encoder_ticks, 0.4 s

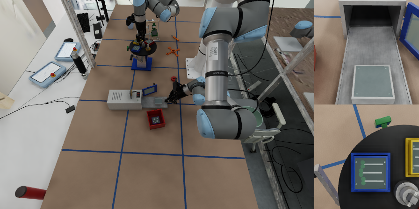R joints 40 -24 86 -115 116 77, 517 21 282, 0 0 -100, -30 -96 0, 67. L joints 1 -77 -114 -123 -44 -94, 308 397 39, 71 2 -71, 3 -100 0, 9. Camera 377 1107 1048, 1 -55 -83, -100 -3 1
2508,1770,3025,743,3372,2919,67,2060,1174,752,652,1553,977,9

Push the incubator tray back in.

2508,1770,3025,743,3372,2919,67,2007,1153,777,612,1515,1031,0
